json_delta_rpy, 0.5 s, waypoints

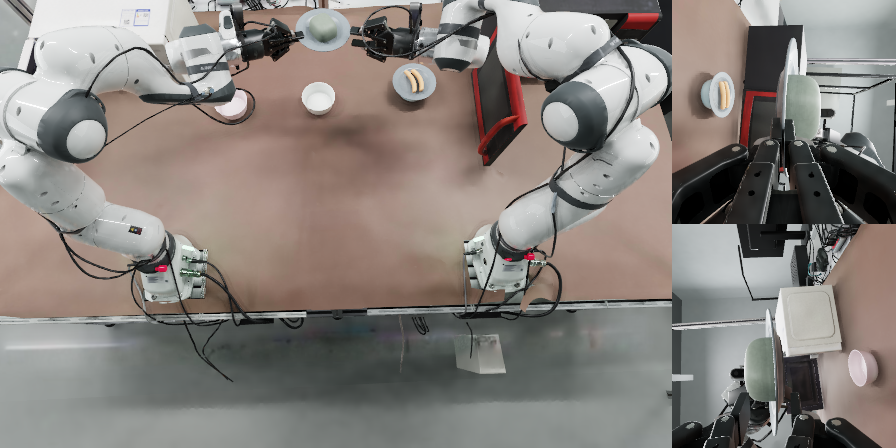R 533 -83 346, 31 94 -14, -7 -13 -99, 36. L 544 74 345, 35 -91 -20, 7 -18 98, 4. Camera -267 -14 1202, 29 0 -96, -3 -100 -1

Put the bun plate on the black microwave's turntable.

{"right": {"position": {"x": 13.9, "y": 19.9, "z": -4.9}, "rotation": {"roll": 0.3, "pitch": -1.3, "yaw": -1.3}}, "left": {"position": {"x": -0.2, "y": -0.3, "z": 0.3}, "grip": 0.00}}
